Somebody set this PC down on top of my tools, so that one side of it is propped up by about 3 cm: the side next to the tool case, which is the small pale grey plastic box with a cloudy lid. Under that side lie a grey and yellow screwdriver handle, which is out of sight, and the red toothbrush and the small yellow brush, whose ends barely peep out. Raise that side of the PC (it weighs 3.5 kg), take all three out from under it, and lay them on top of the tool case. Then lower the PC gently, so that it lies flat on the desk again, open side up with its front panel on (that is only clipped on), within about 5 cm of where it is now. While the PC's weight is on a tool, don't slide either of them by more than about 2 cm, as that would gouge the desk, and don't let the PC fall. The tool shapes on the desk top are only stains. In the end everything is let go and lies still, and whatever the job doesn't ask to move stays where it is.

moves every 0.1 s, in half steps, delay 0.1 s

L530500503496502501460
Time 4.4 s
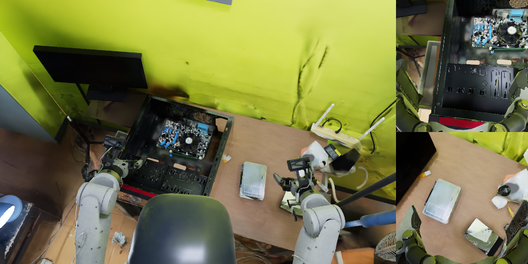C565 R590777340486557581598498519121e574772220 L443771354518557580597502477121e423769232

L561500505492502499460
L552498506494502499466
L551500505494504499485
L561502505490502500495
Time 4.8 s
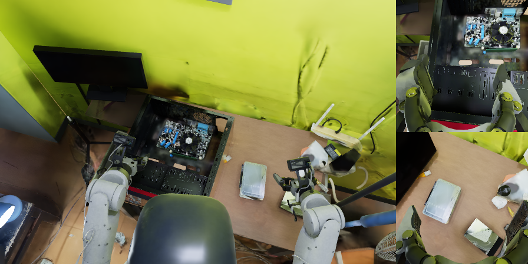C565 R590777340486557581598498519121e574772220 L452771355519560578597501476078e426770237

L579498506490504500500
L556496505494504499500
L554498505494502499500
L562502506490502500500
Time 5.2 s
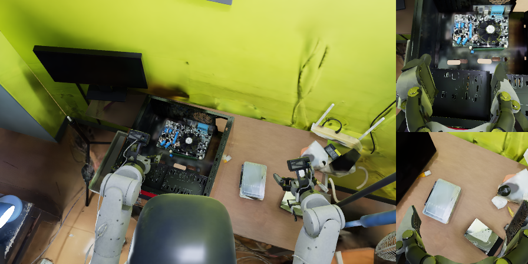C565 R590777340486557581598498519121e574772220 L463771355520565574597499474076e431770243

L580500508490504500500
L552498506494502499500
L555498504494504499500
L564502505490502500500
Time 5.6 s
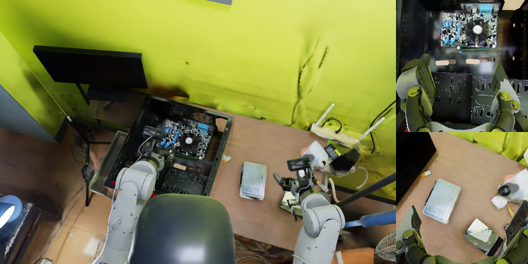C565 R590777340486557581598498519121e574772220 L475771356521569570596498473076e438769249

L580498508490504500500
L554498505494504499500
L552498503494504499500
L561504505490502500500
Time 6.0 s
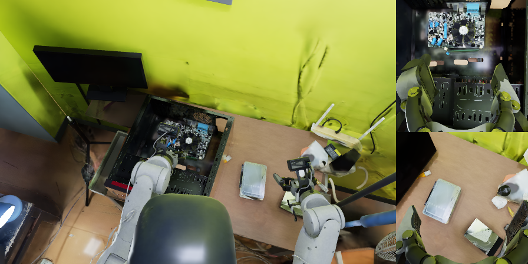C565 R590777340486557581598498519121e574772220 L487771358523572565596496471076e444767255

L579500506490504500500e529480546
L552498506493502500500e509486536
L551502505494502502500
L561508505493502500500
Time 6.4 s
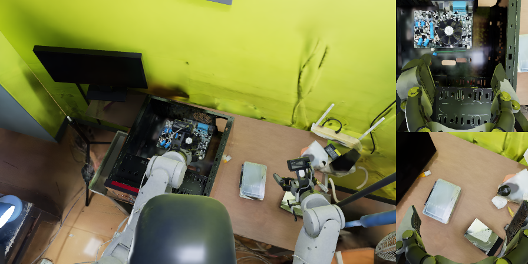C565 R590777340486557581598498519121e574772220 L499772359523576560595494471076e449764262

L578510504492504499500
L551506505e507484532
L551510505496502501500e501484534
L550518507
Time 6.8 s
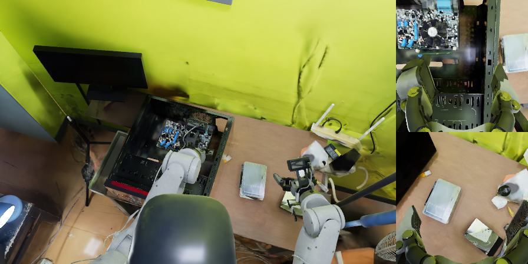C565 R590777340486557581598498519121e574772220 L511774359525579556595492470076e454761267

L558520504496502501500
L548516501
L528508504498502501500e491486529
L521510502e481488532
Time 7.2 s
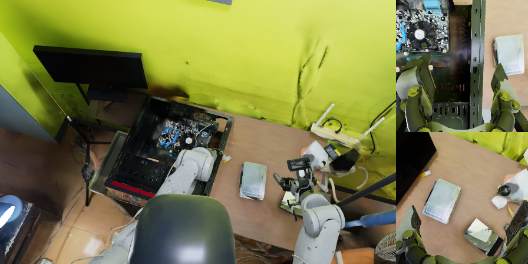C565 R590777340486557581598498519121e574772220 L520777360525581554595491469076e457758270

L515514506
L518516501
L516512501497500500500
L516508501e490490523
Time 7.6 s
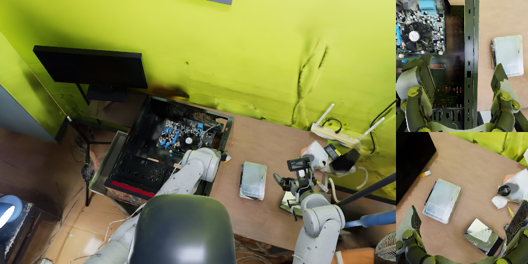C565 R590777340486557581598498519121e574772220 L524779361524581554595493469076e455756274

L514506502e484488525
L506508505
L510510503
L508508501
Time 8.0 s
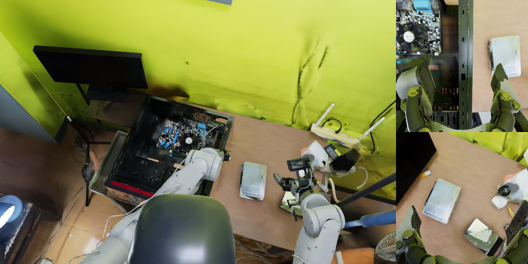C565 R590777340486557581598498519121e574772220 L526781361525581553595492469076e454755277

L507502500e492494513
Le488494514
L498500504
hold
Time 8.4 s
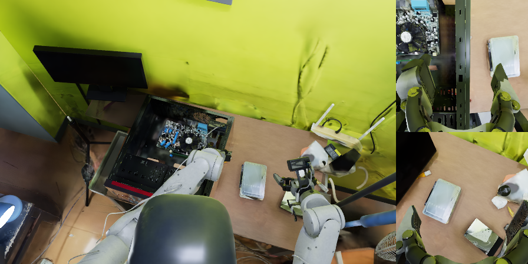C565 R590777340486557581598498519121e574772220 L527781361525581553595492469076e453754278

hold
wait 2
L502528496
L504550492500502500500
L505562484
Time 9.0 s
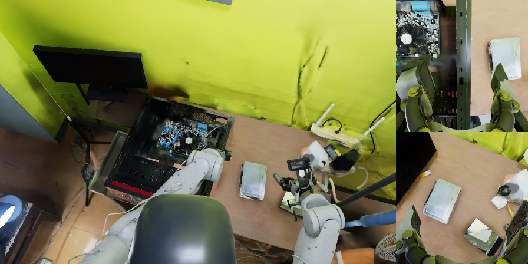C565 R590777340486557581598498519121e574772220 L527782362525580554595492469076e453754278

L503536490
L502528493e486500508
L505526496e486498511
L497528500
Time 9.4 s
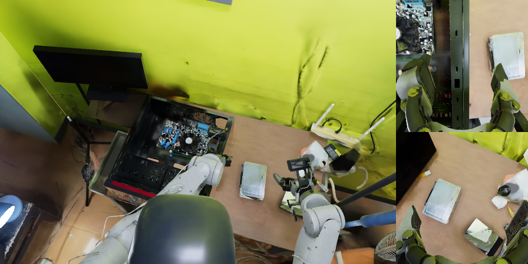C565 R590777340486557581598498519121e574772220 L529792359526581553594491468076e452756276

L500522500498502501500
L500520497
L500518497
L503516498
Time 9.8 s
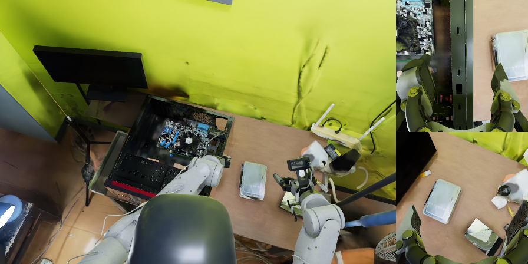C565 R590777340486557581598498519121e574772220 L528796360525581553594492467076e451756276

L503516498
L503514498e492498506
L502510496e489498508
L498504501
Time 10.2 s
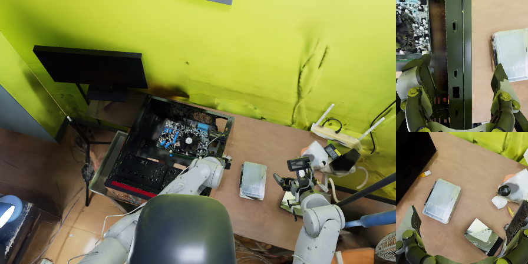C565 R590777340486557581598498519121e574772220 L529799359526581552594491467076e451756276

hold
hold
hold
hold
R500500500500500500460 L500500500501500502460
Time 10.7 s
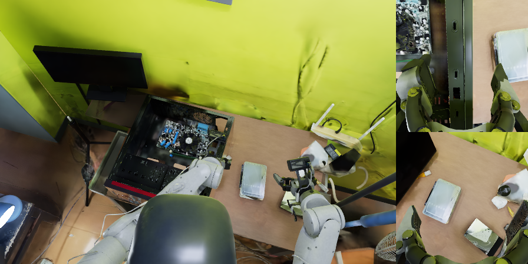C565 R590777340486557581598498519121e574772220 L529799359526581552594492467076e451756277

R500500500500500500460 L498500501501500502460
R500500500500500500460 L498500501500500500460
R500500500500500500460 L498500501500500500460
R500500500500500500461 L502500499500500500467
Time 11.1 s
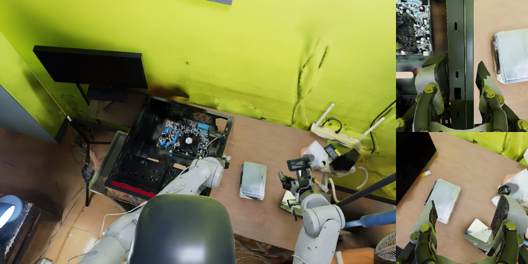C565 R590777340486557581598498519072e574772220 L529799359525581552594492467031e451756277

R500500500500500500476 L503498498502502499472
R500500500500500500491 L503498498502502499472
L503498498500502500472
hold
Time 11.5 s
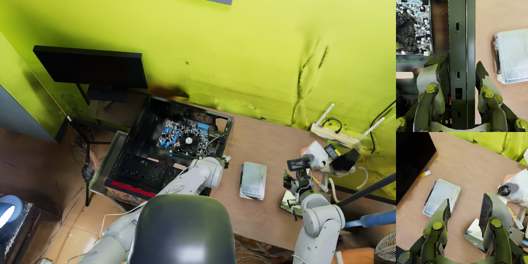C565 R590777340486557581598498519041e574772220 L528799359525581553594492467029e450756277

hold
L502488499499500496490
L500476500498500494490
L491454504496500488490
L484434512497498482490
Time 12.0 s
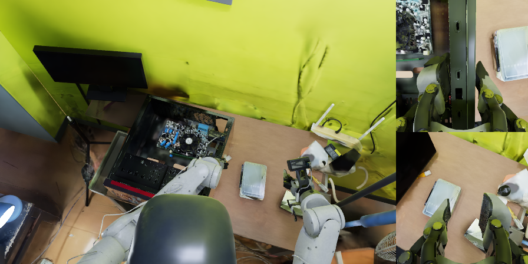C565 R590777340486557581598498519041e574772220 L528798358527582550594490466029e449756277

L475416524500496480490
L471412524499498478490
L475424524500498483490
L474424525501498482490
